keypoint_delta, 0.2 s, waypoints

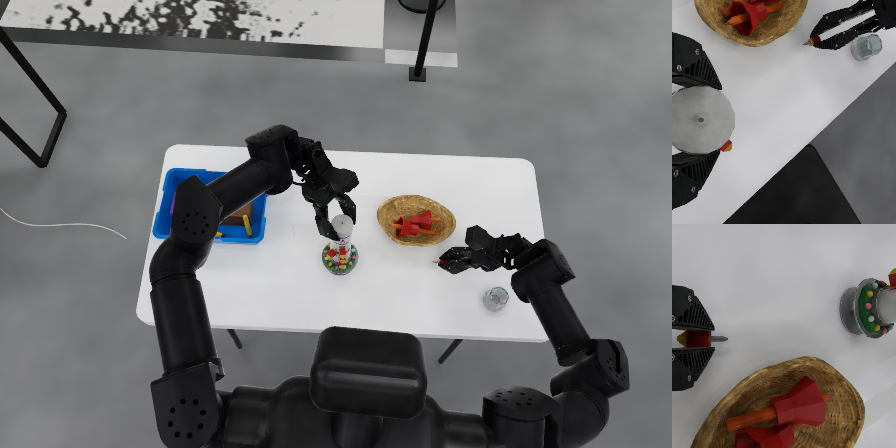R 332 1244 487, -56 82 14, 25 0 97, 16. L 32 1070 509, 37 87 -32, -64 -1 -76, 56. Camera 1298, 1 90 44, 100 -1 0

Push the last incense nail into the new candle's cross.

R470489492505501520499501490 L500500500509500510492500490
